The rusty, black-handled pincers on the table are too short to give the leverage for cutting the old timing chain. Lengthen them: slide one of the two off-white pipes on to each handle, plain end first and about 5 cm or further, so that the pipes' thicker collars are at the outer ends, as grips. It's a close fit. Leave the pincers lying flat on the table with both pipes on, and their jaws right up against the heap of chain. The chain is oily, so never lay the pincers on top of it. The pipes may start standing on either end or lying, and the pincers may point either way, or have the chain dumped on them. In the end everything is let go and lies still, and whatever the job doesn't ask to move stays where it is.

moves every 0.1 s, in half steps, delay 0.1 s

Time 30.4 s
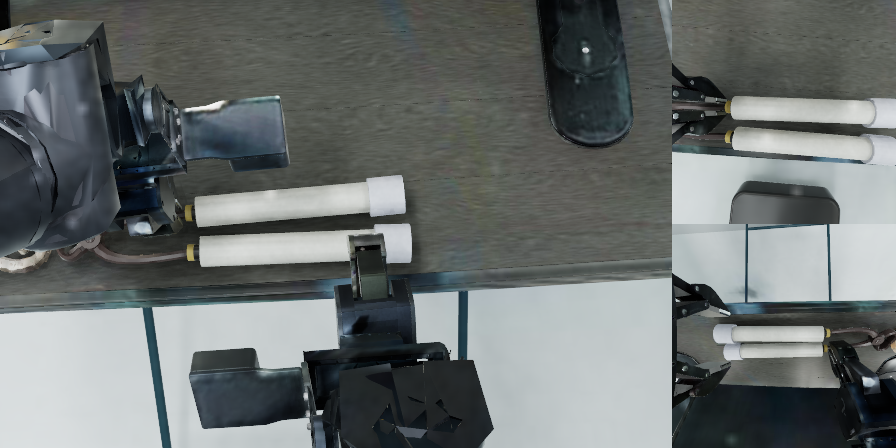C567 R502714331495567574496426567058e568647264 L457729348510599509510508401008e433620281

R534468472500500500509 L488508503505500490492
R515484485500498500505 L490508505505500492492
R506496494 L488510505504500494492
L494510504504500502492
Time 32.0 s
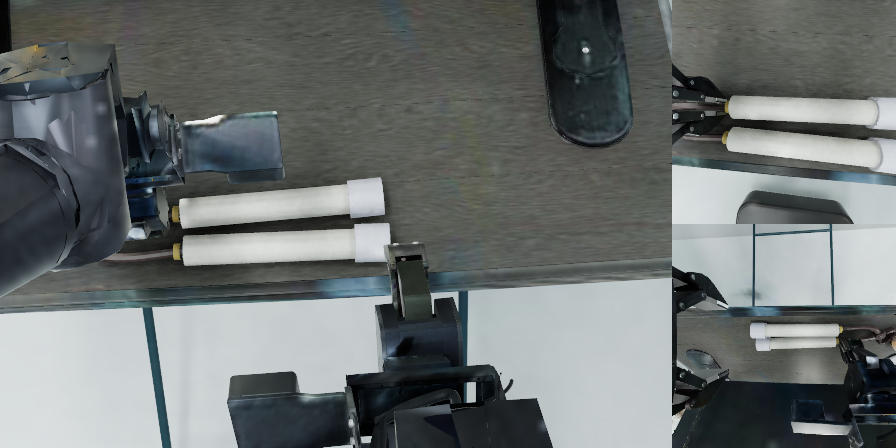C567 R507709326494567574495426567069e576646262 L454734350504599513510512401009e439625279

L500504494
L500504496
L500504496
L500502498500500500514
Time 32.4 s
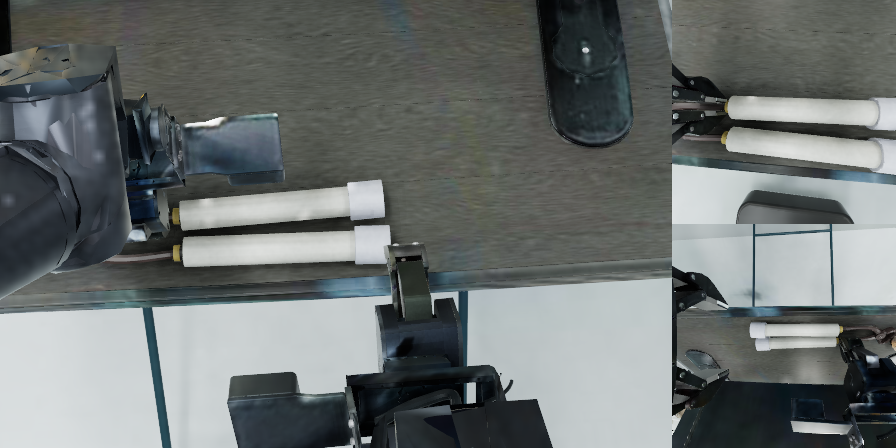C567 R508709326494567574495426567069e576647262 L454734350504599513510512401009e439626278

L500502498500500500514
L500502498500500500512
L498498504
L498496504
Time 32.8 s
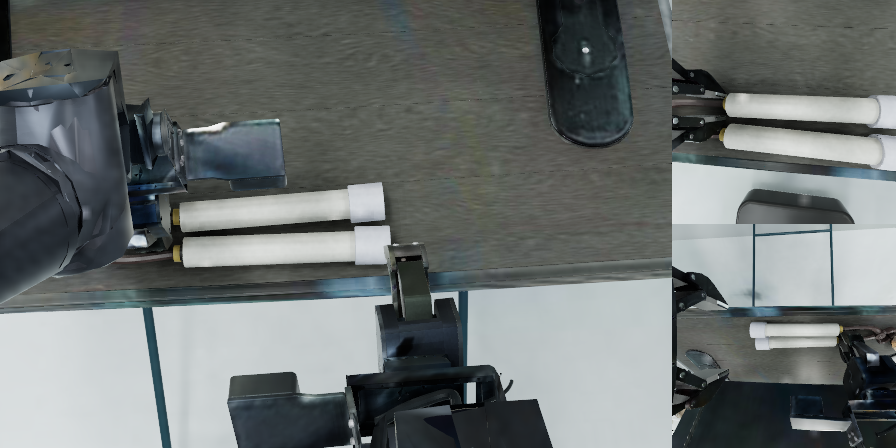C567 R508709326494567574495426567069e576647262 L455735349504599512510512401021e439626278

L498498504
L500498504
L500476500
L504454494
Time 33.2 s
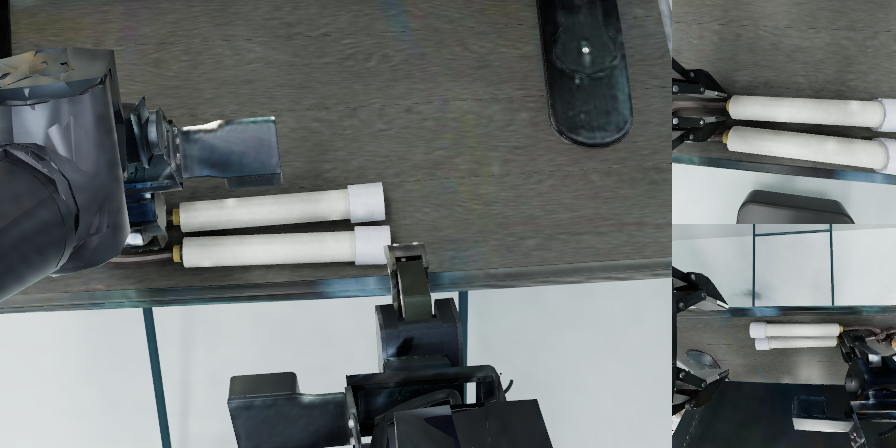C567 R508709326494567574495426567069e576647262 L454735349503599512510512401021e437625279

L498432494502500500519
L499426490502500500519
L501418480500502498540
L502414474500502498537
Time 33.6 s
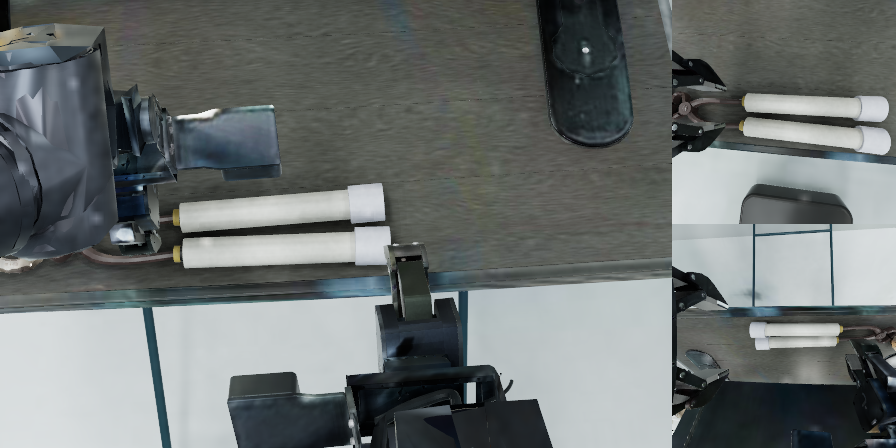C567 R508709326494567574495426567069e576647262 L454723345503599512510512401042e425615281

L501428480502502500540
L503444486502502500526e460474493
L502470494502500498514e476492492
L504488500500498498505
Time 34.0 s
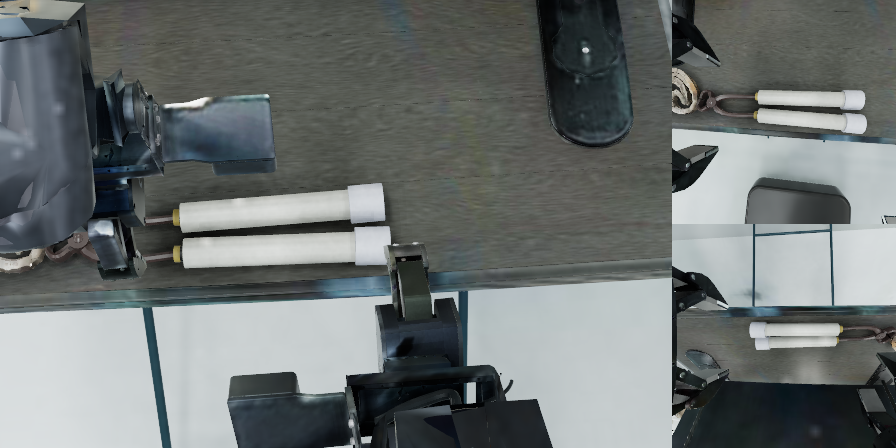C567 R508709326494567574495426567069e576647262 L454711341503599513509512401087e415607281

hold
hold
hold
hold
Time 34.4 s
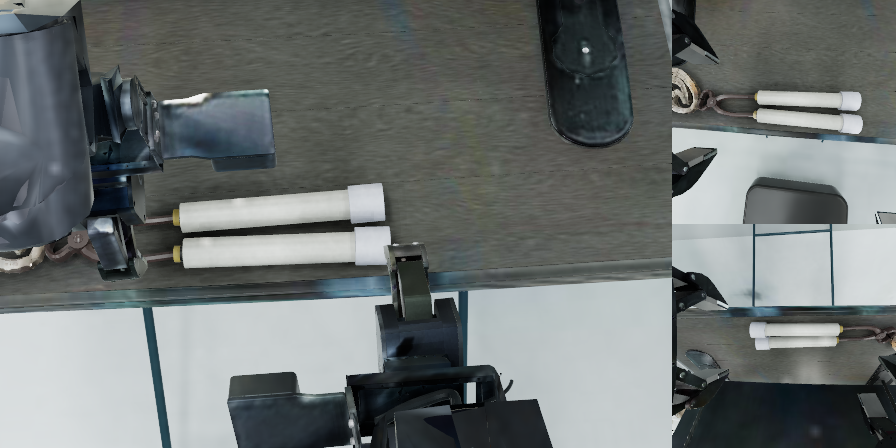C567 R508709326494567574495426567069e576647262 L454710341503599512510512401089e415607281

hold
hold
hold
hold
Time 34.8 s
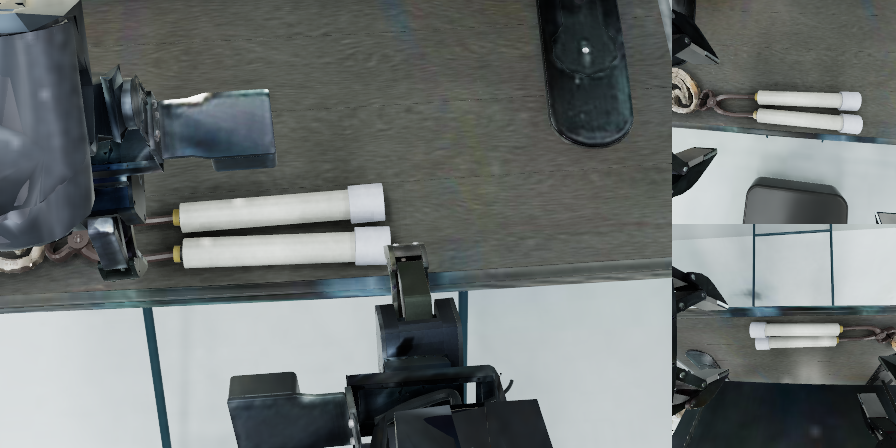C567 R508709326494567574495426567069e576647262 L454710341503599512510512401089e415607281

hold
hold
hold
hold
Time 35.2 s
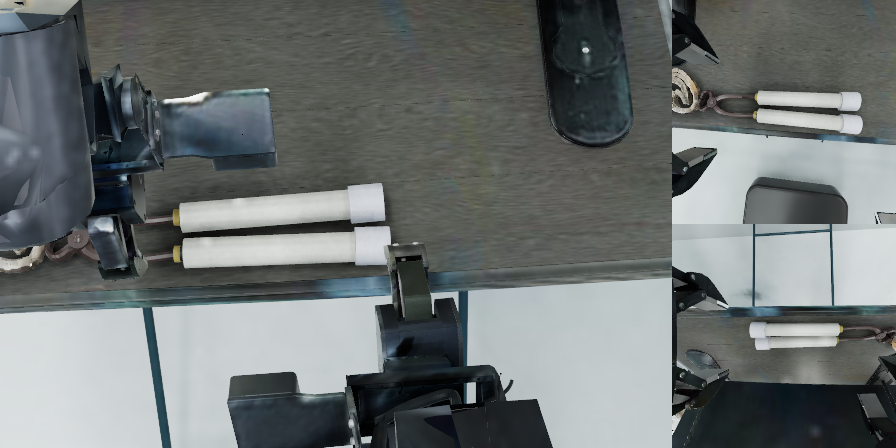C567 R508709326494567574495426567069e576647262 L454710341503599512510512401089e415607281

hold
hold
hold
hold
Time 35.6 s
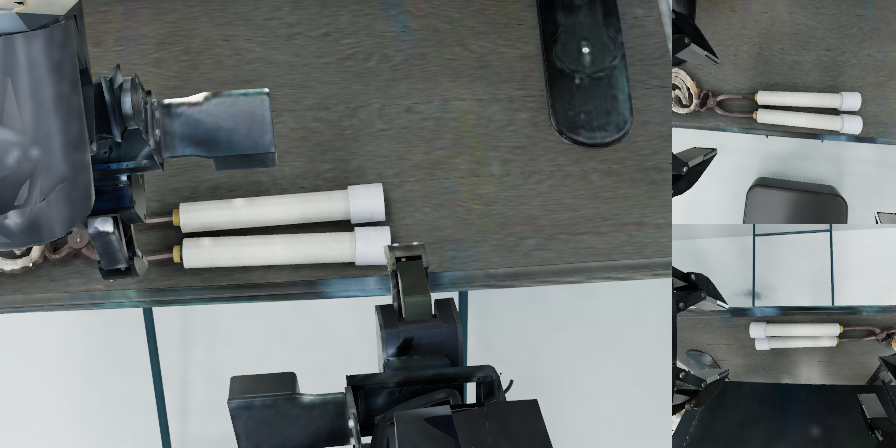C567 R508709326494567574495426567069e576647262 L454710341503599512510512401089e415607281

done
